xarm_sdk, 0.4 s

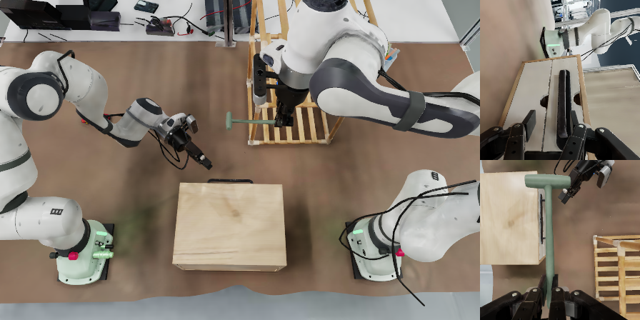R 224 -131 474, -3 9 -99, 100 -2 -3, 12. L 241 80 154, -65 -75 -11, -15 -1 99, 51. Camera -205 -8 1160, 42 -2 -91, -2 -100 2
right.set_servo_cartesian([223.7, -131.5, 474.4, -178.0, -5.4, 88.7])
right.set_gripper_position(113)
left.set_servo_cartesian([241.3, 80.5, 153.6, 96.2, -6.3, -41.7])
left.set_gripper_position(491)

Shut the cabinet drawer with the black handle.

right.set_servo_cartesian([217.3, -105.9, 402.0, -179.5, -5.5, 88.1])
right.set_gripper_position(1)
left.set_servo_cartesian([230.2, 84.6, 158.5, 97.3, -8.2, -42.4])
left.set_gripper_position(496)
